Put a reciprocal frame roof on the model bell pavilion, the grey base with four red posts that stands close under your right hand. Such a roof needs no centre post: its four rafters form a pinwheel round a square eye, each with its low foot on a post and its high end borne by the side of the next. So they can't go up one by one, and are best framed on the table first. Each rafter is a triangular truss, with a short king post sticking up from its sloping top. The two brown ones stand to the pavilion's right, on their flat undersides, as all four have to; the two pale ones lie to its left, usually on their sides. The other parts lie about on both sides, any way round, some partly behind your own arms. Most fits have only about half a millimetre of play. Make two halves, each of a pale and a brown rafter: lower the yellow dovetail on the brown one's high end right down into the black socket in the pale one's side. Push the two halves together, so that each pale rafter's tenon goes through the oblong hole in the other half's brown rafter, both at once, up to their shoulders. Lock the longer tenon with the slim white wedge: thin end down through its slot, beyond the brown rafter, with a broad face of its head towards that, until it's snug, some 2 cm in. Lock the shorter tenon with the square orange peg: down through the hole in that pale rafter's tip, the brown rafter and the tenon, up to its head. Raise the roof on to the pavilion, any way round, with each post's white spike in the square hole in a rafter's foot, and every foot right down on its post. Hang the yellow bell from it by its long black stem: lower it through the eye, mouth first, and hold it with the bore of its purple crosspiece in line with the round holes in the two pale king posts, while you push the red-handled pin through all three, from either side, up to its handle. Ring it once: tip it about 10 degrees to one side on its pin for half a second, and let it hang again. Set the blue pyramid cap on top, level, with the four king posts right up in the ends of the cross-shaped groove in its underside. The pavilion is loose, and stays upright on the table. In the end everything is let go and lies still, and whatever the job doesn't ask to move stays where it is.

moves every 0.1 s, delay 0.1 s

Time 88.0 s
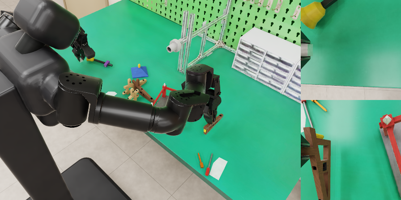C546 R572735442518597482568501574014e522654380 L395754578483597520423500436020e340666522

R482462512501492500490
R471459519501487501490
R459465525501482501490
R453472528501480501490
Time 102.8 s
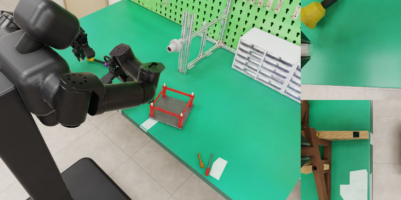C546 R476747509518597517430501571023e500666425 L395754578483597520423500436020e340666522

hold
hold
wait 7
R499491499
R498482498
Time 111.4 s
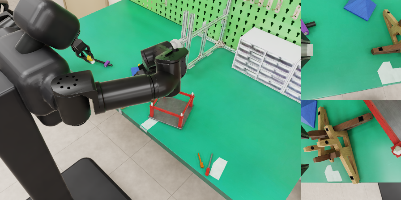C546 R490727501458583537416480450037e518641407 L421740555554584499433543440019e325649519

R525492467492522516500 L522496470490493478490
R525495467492522516500 L521497471489490479490
R526497468492523516500e508512461 L522498470488489481490
R526499467492523516500e506512461 L524498468488488481490
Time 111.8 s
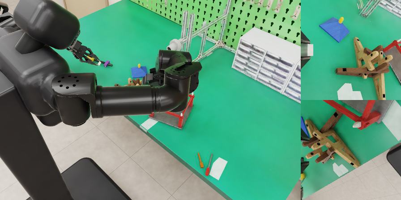C546 R500723487451576544413452487032e523643390 L433736544582557498462552424019e324651518

R525500467492523516500 L525498468488486481490
R526502466492523516500 L524499468488485483490
R527503466492523516500 L524499468488483484490
R527504465491523516500 L524498469487482485490
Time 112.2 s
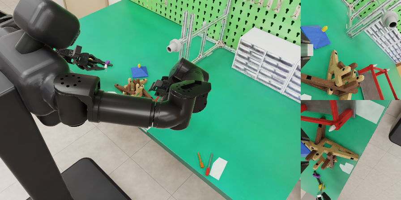C546 R509722474449569552429432520032e524646376 L444733534593534513496545411019e324661514

R526505465491523516500 L524501469487481486490
R526506464491523516500 L524501470487480487490e506545476
R525508463491523516500 L524502469487480489490e508548471
R525508463491523516500 L523501472487478490490
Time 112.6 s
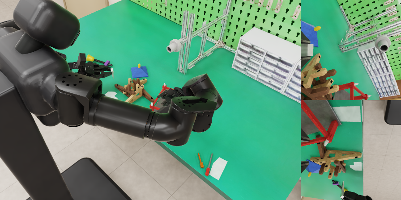C546 R517722462452564560455423545032e523647365 L452733524592522533526530408019e327675508

R525509463491523516500 L524502473487478491490
R525509463491523516500 L524503472487478492490
R524509462491522516500 L523505473487478493490
R524509463491522516500 L522505474488479494490
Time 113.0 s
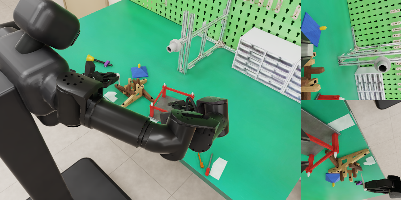C546 R528724447459559569497423564032e519647352 L462734514576519562562507422019e336695493

R524510463491522516500 L513504483493489497490
R524510462491523516500 L505502492497498499490
R524511462490523516500e488502474 L500502500
R522512462491522516500
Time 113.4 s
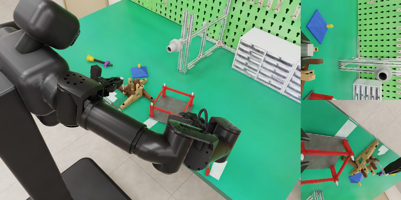C546 R537726435467559574532434568032e516647344 L465734509570522568569501428019e342702485

R521512463492522516500
R521513462491522516500
R521514463491522517500
R520515464491522517500
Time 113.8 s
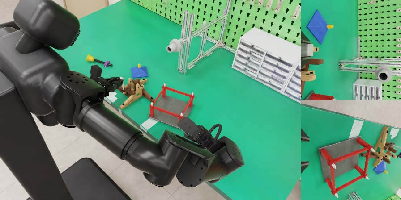C546 R548730420478561576571457555032e511647335 L465735510570522568569501428019e342702485

R520517464491522516500
R520518464491522516500
R520521464491522516500
R520524464491522516500
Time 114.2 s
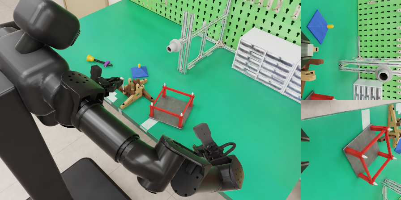C546 R557737406488566574593482531032e509646332 L465735510570522568569501428019e342702485

R518526468492519514500
R515527473494515512500
R507518486496508506500
R501508494498502501500
